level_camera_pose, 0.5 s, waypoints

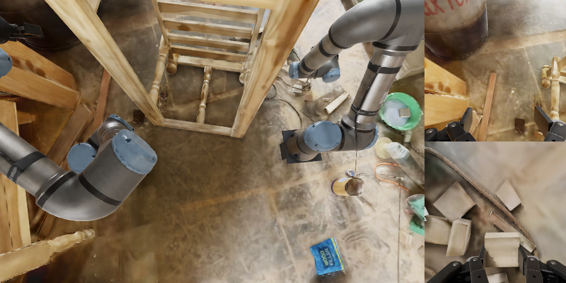R 528 1198 632, 0 100 0, 92 0 -38, 47. L -595 624 474, -3 88 48, 99 -2 10, 88. Camera 1229, -1 98 20, 100 1 0
R632799408500600500592500462047 L351656369497588548599498510088

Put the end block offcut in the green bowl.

R650779395500600500592500460007
